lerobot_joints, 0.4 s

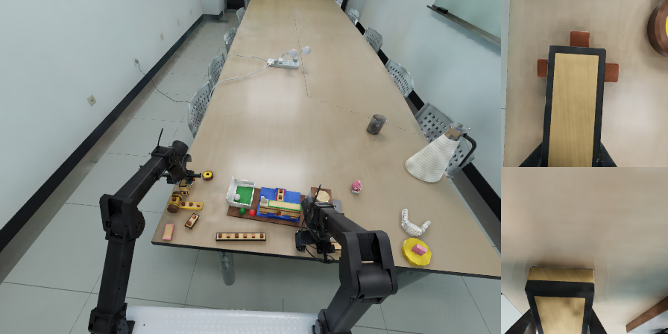R joints 4 99 58 -51 28 -81, 277 -369 20, -3 -47 -88, 100 -8 1, 31. L joints -11 138 131 -66 -3 -10, 521 216 61, 26 1 -97, 0 -100 -1, 31. Camera -64 -69 820, 67 0 -74, 2 -100 2
{"right_j1.pos": 3.9, "right_j2.pos": 98.9, "right_j3.pos": 57.7, "right_j4.pos": -51.3, "right_j5.pos": 28.1, "right_j6.pos": -81.0, "right_grip.pos": 36, "left_j1.pos": -10.7, "left_j2.pos": 138.1, "left_j3.pos": 130.8, "left_j4.pos": -66.5, "left_j5.pos": -3.3, "left_j6.pos": -9.9, "left_grip.pos": 36}

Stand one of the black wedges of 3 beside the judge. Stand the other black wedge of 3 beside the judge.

{"right_j1.pos": 3.9, "right_j2.pos": 96.7, "right_j3.pos": 60.1, "right_j4.pos": -56.6, "right_j5.pos": 29.4, "right_j6.pos": -80.8, "right_grip.pos": 0, "left_j1.pos": -10.7, "left_j2.pos": 139.2, "left_j3.pos": 137.2, "left_j4.pos": -72.0, "left_j5.pos": -3.3, "left_j6.pos": -10.0, "left_grip.pos": 0}
